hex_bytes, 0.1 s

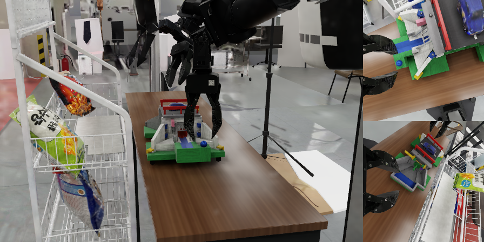R -24 277 1395, -21 77 -61, -69 32 65, 48. L 57 334 977, 1 100 -6, 99 -1 -14, 43. Camera 438, 0 29 96, 100 0 0

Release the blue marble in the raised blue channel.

8008008008008008007B780180682580080080089C
